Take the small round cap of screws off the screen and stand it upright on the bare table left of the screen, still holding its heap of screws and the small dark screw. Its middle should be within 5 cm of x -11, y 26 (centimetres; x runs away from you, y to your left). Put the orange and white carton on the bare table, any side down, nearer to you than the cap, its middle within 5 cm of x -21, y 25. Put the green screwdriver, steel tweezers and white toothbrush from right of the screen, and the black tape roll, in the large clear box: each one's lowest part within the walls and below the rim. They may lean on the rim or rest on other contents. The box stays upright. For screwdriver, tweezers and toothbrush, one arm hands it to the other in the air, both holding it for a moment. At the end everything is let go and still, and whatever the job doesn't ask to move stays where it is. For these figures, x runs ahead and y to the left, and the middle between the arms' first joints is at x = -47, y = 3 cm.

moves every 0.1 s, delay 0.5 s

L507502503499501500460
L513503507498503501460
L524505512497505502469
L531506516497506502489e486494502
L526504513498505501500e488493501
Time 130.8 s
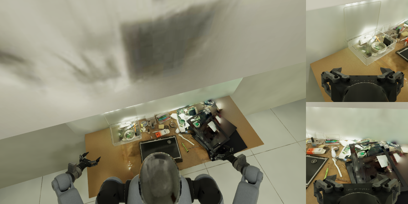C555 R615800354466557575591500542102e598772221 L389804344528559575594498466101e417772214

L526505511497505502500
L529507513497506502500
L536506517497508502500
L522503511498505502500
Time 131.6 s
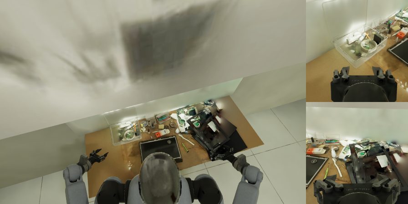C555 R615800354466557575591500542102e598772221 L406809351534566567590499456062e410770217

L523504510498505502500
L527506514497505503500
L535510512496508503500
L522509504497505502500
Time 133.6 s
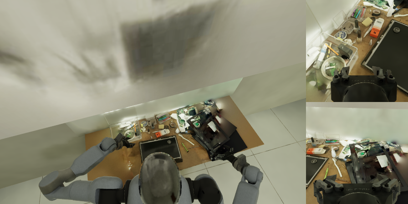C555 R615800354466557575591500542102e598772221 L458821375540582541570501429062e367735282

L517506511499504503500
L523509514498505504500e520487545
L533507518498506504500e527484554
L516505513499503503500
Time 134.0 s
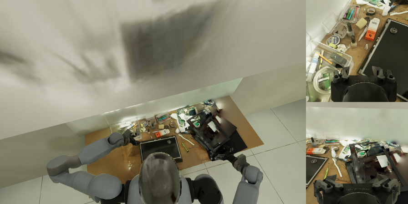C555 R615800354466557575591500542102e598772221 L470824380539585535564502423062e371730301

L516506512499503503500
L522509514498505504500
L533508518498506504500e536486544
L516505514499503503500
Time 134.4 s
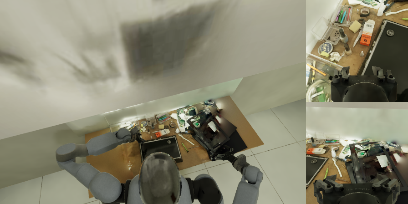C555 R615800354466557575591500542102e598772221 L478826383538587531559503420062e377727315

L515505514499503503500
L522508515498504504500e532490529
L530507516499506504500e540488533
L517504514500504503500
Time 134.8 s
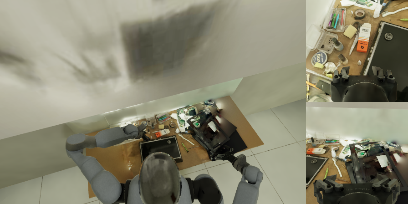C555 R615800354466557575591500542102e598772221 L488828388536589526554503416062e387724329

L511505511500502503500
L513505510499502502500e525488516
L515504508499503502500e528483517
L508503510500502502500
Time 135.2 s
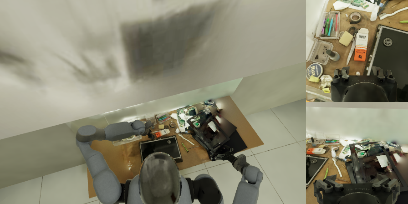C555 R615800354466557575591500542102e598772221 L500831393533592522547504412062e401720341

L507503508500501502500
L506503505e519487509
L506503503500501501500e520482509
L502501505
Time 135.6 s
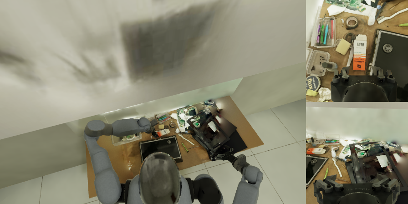C555 R615800354466557575591500542102e598772221 L505833396532593520544504410062e410717347

L503501505500501501500
L504502503e518486506
L504502504500501501500e521482507
L500501504
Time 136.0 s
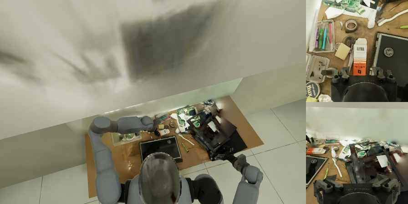C555 R615800354466557575591500542102e598772221 L509834398531593519542504410062e418712351

L499501502
Le504496501
Le504496501
hold
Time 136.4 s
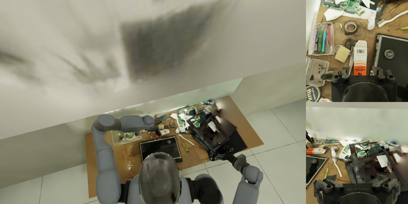C555 R615800354466557575591500542102e598772221 L511834399530594518541505409062e424708353

hold
hold
L503508502
L506516502
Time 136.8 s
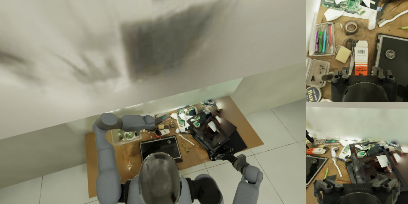C555 R615800354466557575591500542102e598772221 L511834399529594519541505409062e426705353

L504514501
L502512501e513501503
L503511504e514500504
L503511502
L501509503
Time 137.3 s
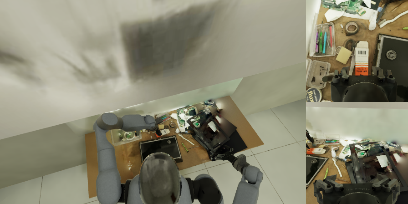C555 R615800354466557575591500542102e598772221 L512837400530594519541505409062e428706354

L501509501
L502507501
L502506501
L502506501
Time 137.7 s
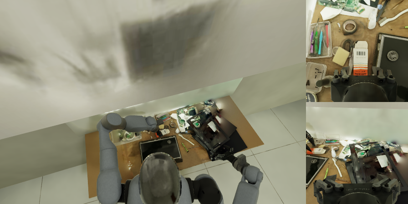C555 R615800354466557575591500542102e598772221 L514841401529594519540506409062e432708355

L502507501
L501506500
L500503500
hold
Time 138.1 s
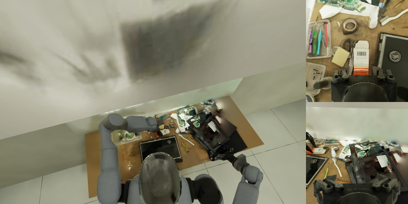C555 R615800354466557575591500542102e598772221 L514844401529594519541505409062e434710355

hold
hold
L500500500500501500464
L500500500500501500464
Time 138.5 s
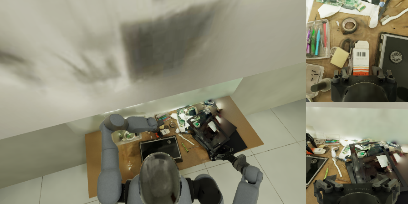C555 R615800354466557575591500542102e598772221 L515845401529594519541505409062e435711355

L500500500500500500474
L500500500500500500490
L500500500500500500490
L500500500500500500490
L500485499
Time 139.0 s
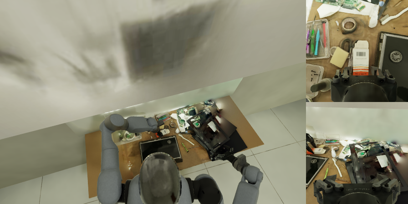C555 R615800354466557575591500542102e598772221 L515846401529594518540505409045e435711355

L499470499
L490470491
L481480480
L477488470
L477493469
L477496470
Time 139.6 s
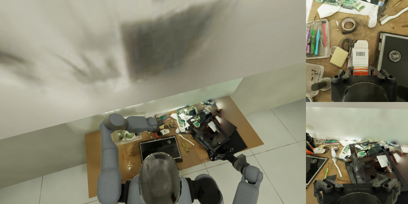C555 R615800354466557575591500542102e598772221 L514843401529594518540505409037e434709355

L475500468e482483490
L484500477e494483494
L483499478
L478499476
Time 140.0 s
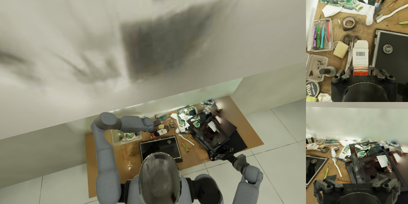C555 R615800354466557575591500542102e598772221 L507834395529594519540506409037e425701352

L473500470
L483500478
L484499479
L479498477e483491488
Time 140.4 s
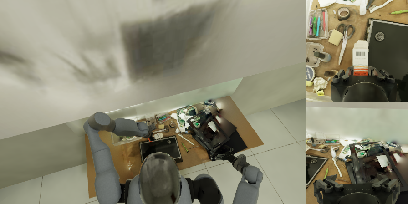C555 R615800354466557575591500542102e598772221 L498834385529594519540506409037e418696349

L473499470e479491484
L483499478
L484499478
L480498476
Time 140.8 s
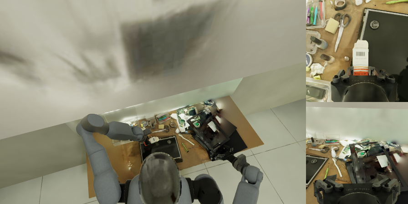C555 R615800354466557575591500542102e598772221 L489834376529594519540506409037e409693344

L474500470
L484499479
L484499479
L480498477
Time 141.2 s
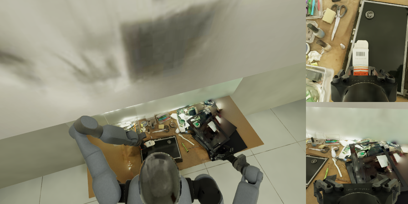C555 R615800354466557575591500542102e598772221 L480833368529594519540506408037e402691339

L475500470
L485499479e479502479
L484498479e478503476
L480498476
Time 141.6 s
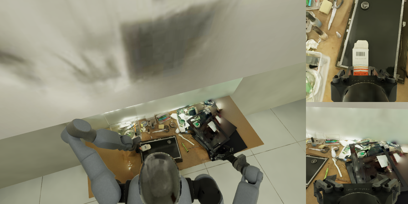C555 R615800354466557575591500542102e598772221 L472833360529594519540506409037e396689334

L476499470
L485499479
L485501479
L481502476
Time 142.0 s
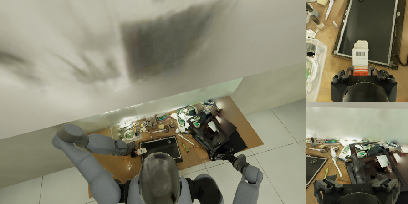C555 R615800354466557575591500542102e598772221 L463833352529594519540506408037e387689325

L477504471e479504464
L485502480e483505470
L493509489
L498515495
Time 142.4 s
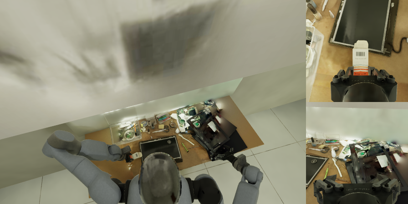C555 R615800354466557575591500542102e598772221 L454833343529594519540507408037e379688315

L497517496
L497513499e496514499
L498510499e496512497
L498509499
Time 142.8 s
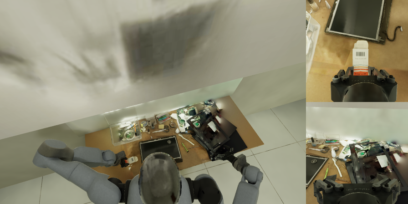C555 R615800354466557575591500542102e598772221 L447835335529594518540506408037e374690307

L498507499
L499506500
L499506500
L499506500
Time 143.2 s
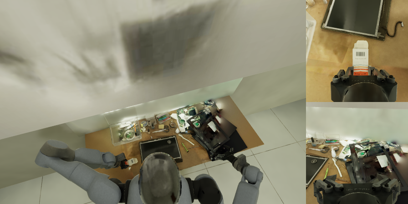C555 R615800354466557575591500542102e598772221 L446841334529594518540505408037e373694308

L499505501
L500503501
hold
hold
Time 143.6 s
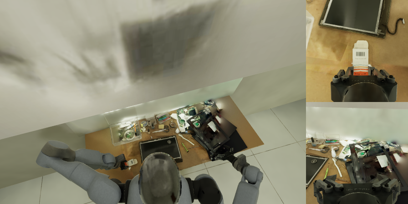C555 R615800354466557575591500542102e598772221 L446844333529594518540505409037e373697308

hold
hold
hold
hold
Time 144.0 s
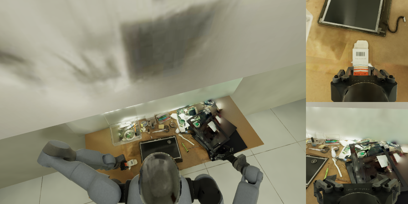C555 R615800354466557575591500542102e598772221 L445845333529594518540505409037e373698309

hold
L500500500500499500517
L500500500500499500517
L500500499499500500513
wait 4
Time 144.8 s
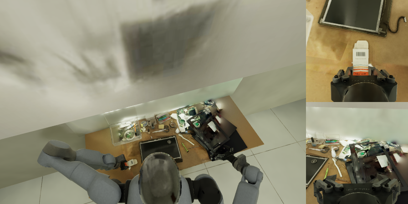C555 R615800354466557575591500542102e598772221 L445845333529594519540506409049e373698309

L501485501
L502469501
L517472507e496491487
L528484512e503502509
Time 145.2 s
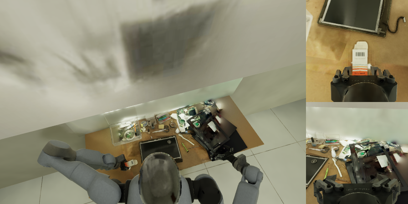C555 R615800354466557575591500542102e598772221 L446845333529594518540505409052e373697308

L533489517
L533495517500502499500
L534500517
L531503519
L521502514500501499500
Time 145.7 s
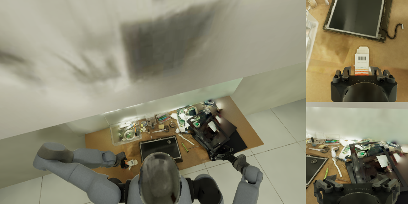C555 R615800354466557575591500542102e598772221 L450836336529594518541505409052e374694307

L521502514
L526503516
L532502520
L521502514
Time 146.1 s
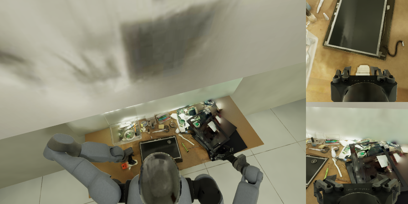C555 R615800354466557575591500542102e598772221 L464835343530594517540504408052e380696319

L521502514500500499500
L526503516e524502523
L532503521500501499500e530502527
L521502516
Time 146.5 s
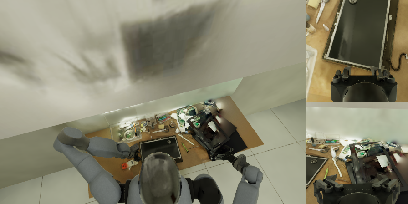C555 R615800354466557575591500542102e598772221 L472835348531594517539504408052e387698328

L520502515
L526503516
L533502520500501499500
L521502516
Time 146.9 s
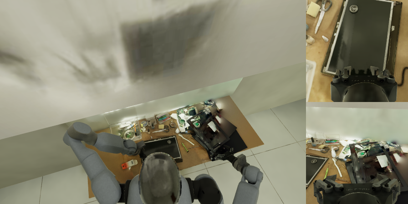C555 R615800354466557575591500542102e598772221 L485836355532593516539503408052e396700337

L520502515
L525503516e528500515
L533502520e533501517
L521502516500500499500
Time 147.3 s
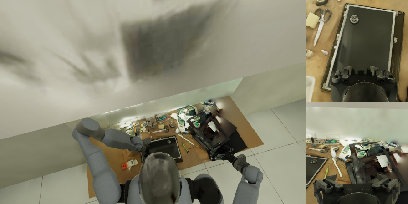C555 R615800354466557575591500542102e598772221 L495837361533593516538502408052e406701344

L521502516
L525504517e526504510
L532502520500501499500e530504511
L521501517
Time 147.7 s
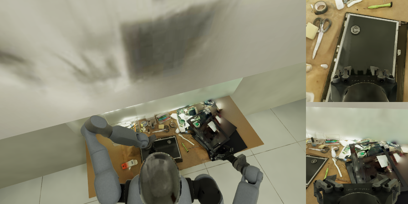C555 R615800354466557575591500542102e598772221 L504838365533593515538502408052e414703348

L516502514
L516502511
L516502509
L512501508
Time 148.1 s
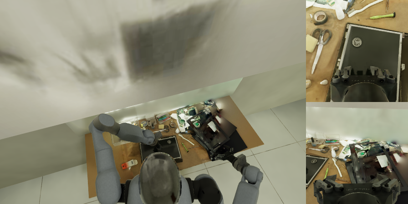C555 R615800354466557575591500542102e598772221 L516838372534593515538501407052e424704352

L510502506
L509501505
L507501504
L505501503499500499500
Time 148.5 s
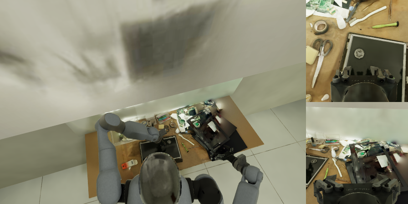C555 R615800354466557575591500542102e598772221 L522839376534593515538501407052e430706354

L505501502
L505501503
L506501503
L504501502
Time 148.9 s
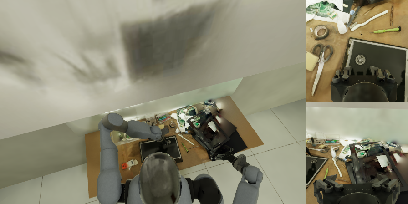C555 R615800354466557575591500542102e598772221 L526839379534593515538501407052e434707355

hold
hold
L500501498
L500501498
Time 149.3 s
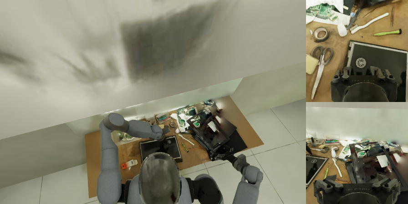C555 R615800354466557575591500542102e598772221 L528839380535593514538500407052e435707355

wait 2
L502506500500501500493
L504510501500501500493
L503508501500500500494
L501507503
L502508503
L502508502
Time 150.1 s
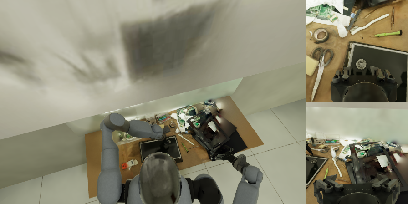C555 R615800354466557575591500542102e598772221 L529840380535593514538500407052e436708355

L501507502
L501506502
L501506502
L501506502e499510500
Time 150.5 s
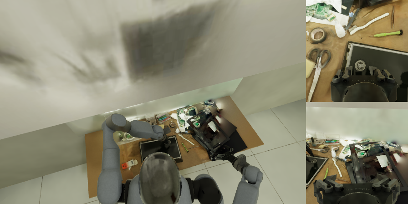C555 R615800354466557575591500542102e598772221 L530843380535593514537499407046e438710356

L500505502e497509499
L500502502
L499499504
L498499503
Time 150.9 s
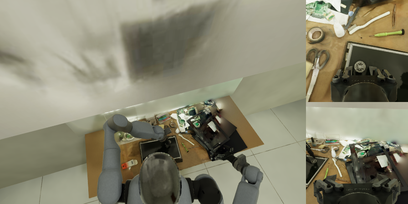C555 R615800354466557575591500542102e598772221 L532845380535593513537499407046e439713356

L498500502
L498500503
L499499502
L500500501
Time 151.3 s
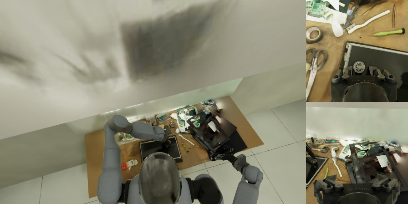C555 R615800354466557575591500542102e598772221 L532847380535593513537499407046e439715356

R498502501499498500460 L500500500500500500477
R497505502498495499460 L500500500500500500477
R494509504496490498460 L498490500500500500483
R492513505495487497460 L497480499500500500494
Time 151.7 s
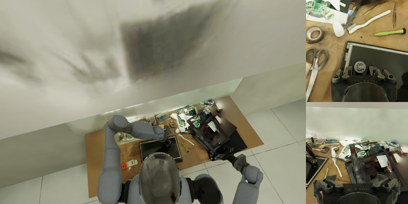C555 R615800354466557575591500542102e599772221 L532847381535593514537500407046e439715356

R492515507495486496465 L484482495500500500494
R491516507495486496477e539477519 L472491489500500500494
R494512505496489497491e532477514 L473499489499500500504
R494513503495489496500 L474500487
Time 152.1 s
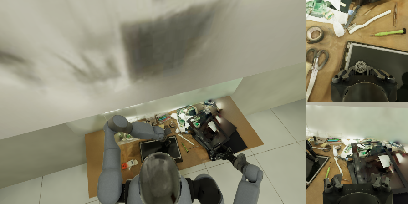C555 R614802355462558572589500546068e602770222 L531847381535593514537500407029e438714356

R492515504495487496500 L471499488
R493512505496489496500 L471501489
R494512505496489496500e525479522 L473501488
R492514505496487496500e528475526 L470499488
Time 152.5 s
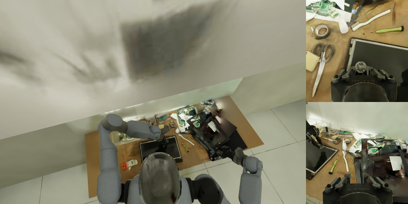C555 R611806358453565560578499562028e615764229 L524841380535593514538500408029e431710355

R495512504497489496500 L471500489
R495513504497489496500 L472500488
R493514505497487495500 L470500487
R494511505497489495500e519477529 L471501490
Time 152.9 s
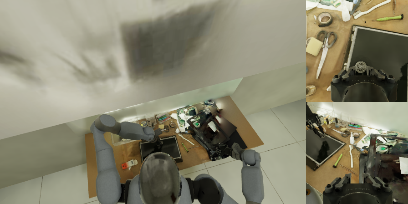C555 R607811359448570548567500574028e625758237 L513841377535593514538500407029e422707352

R494512505497489495500e518475530 L473501489
R494514505497487494500 L469500488
R495511505498489495500 L472500489
R495511506498489495500 L473500489
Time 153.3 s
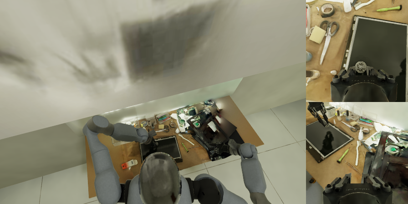C555 R604816361445575536554500584028e634750246 L501841374535593514538500407029e413704348

R493514506498487494500 L470499489
R495510506499489495500e502498526 L471501490
R493509507499489496500e499505524 L473500489
R494512506499487494500 L470499489
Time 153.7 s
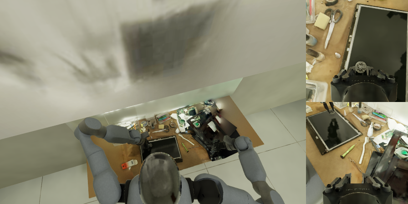C555 R601821364445581522537500593028e641742260 L487841370535593514538500407029e404701342

R492510507500489496500 L471501490e477501479
R491510508500489496500 L473501489e476503477
R492512508500487494500e494510525 L470500488
R490509507500490496500e496503522 L473500490
